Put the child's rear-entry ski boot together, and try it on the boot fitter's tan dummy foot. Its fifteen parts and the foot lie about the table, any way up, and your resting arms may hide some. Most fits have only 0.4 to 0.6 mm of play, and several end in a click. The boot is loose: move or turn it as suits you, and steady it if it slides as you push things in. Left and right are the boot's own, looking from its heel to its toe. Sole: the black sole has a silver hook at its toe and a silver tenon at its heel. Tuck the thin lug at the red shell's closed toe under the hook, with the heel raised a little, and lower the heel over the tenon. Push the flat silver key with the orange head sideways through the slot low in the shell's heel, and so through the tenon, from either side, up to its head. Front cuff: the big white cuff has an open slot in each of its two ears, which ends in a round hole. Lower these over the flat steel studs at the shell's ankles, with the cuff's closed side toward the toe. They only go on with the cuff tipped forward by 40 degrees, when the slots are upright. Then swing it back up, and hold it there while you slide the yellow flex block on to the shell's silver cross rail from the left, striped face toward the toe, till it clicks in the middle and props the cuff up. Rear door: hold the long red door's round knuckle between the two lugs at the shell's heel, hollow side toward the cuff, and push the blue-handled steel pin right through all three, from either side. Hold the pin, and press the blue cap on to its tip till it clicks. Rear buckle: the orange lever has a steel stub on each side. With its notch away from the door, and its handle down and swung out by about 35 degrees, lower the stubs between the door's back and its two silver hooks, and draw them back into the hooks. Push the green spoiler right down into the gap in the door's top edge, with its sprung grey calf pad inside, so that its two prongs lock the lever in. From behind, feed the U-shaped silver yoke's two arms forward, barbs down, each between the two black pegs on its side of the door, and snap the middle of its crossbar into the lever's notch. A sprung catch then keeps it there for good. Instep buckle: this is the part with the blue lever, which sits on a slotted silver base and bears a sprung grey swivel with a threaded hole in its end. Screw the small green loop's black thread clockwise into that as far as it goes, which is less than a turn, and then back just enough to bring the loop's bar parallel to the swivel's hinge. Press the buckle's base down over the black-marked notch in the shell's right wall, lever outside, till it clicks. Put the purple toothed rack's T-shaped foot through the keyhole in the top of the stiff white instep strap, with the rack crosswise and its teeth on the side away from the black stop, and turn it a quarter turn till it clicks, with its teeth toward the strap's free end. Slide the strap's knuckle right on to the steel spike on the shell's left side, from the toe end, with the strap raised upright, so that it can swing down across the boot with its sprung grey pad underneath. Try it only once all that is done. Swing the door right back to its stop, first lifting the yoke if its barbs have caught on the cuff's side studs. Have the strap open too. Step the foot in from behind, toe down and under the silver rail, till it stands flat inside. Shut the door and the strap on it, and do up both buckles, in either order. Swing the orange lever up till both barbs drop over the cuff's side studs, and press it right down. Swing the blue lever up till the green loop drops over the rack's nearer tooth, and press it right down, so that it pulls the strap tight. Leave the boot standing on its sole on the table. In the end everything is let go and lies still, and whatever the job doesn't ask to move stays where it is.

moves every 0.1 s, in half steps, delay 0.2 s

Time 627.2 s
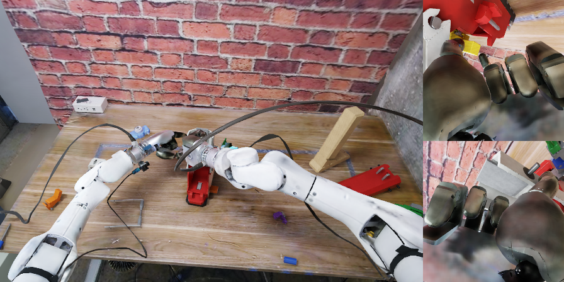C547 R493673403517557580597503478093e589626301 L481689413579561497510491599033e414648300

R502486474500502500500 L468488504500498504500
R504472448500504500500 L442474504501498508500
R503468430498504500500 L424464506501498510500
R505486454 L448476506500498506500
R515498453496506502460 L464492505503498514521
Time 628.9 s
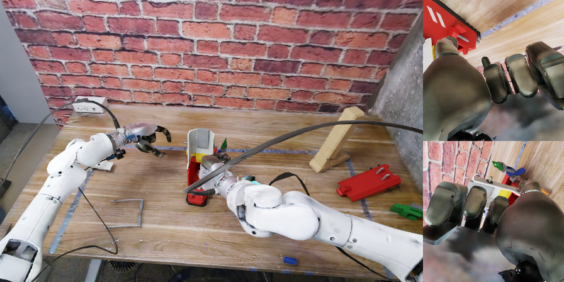C547 R513666370535569564584507447036e605628284 L459685414545589502513491599053e399645294

R566514497492516505500 L472502504502498522500
R582516500490520505500 L468496504504498526500
R556512500494512502500 L478496504503498516500
R556510500494512500500 L480494503503498516500
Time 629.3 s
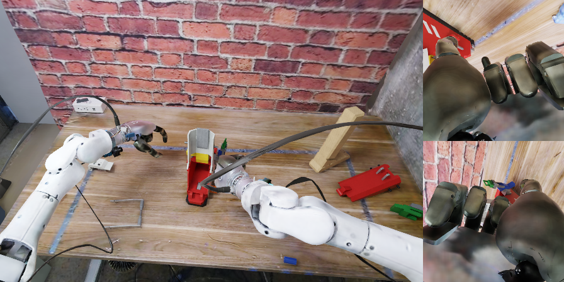C547 R524668370538573558578508439036e609625279 L455687414533594503513492599053e397643293

R566514499492516503500 L472500504504498522500
R583514504492520505500 L470500502504500526500
R556512500494512502500 L480496503503500516500
R558512500494514500500e514492473 L478494506503498516500
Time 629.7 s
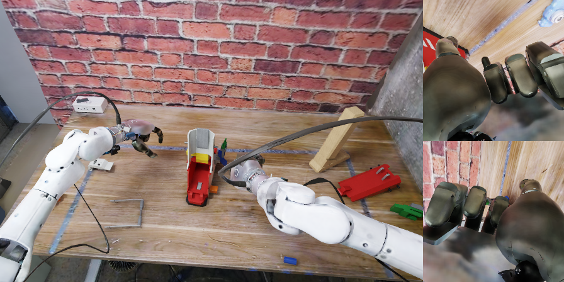C547 R535669370541576551572508431036e614621274 L451687413520598505514492599053e395642293

R566514499492516505500e514490469 L470498506504498522500
R582516502490520505500 L470496504504498526500
R562514501494514500500 L480494505503498516500
R560512502494514500500 L482494505503500516500
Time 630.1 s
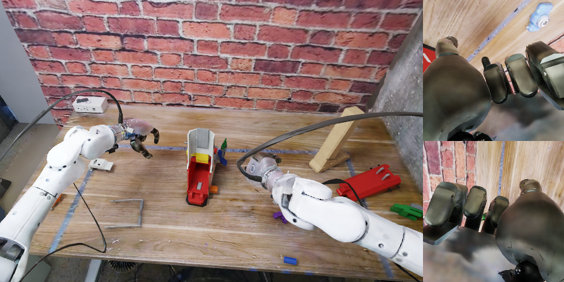C547 R546670371543579543565507424036e617618269 L446687414506600507515493599053e394641293

R566514499492516505500 L472498504504498522500
R584514502492520505500 L468496504504498526500
R560510502494514502500 L480494503503498516500
R548532494492514503500e501510484 L478498506503498518500
